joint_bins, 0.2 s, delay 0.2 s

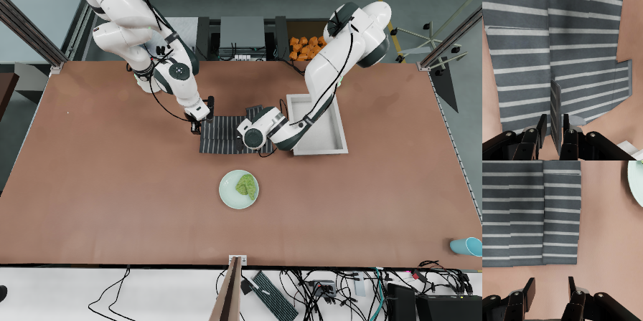R joints 21 3 21 -136 -7 142 -43, 388 -187 155, 10 -1 -100, 99 2 10, 45. L joints -19 41 -29 -92 6 105 42, 393 110 83, -44 11 -89, -90 -3 44, 24. Camera 859 32 1055, -33 -1 -95, -1 100 -1

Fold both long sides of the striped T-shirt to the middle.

126 128 130 128 128 128 128 127 127 128 129 128 127 128 129 113
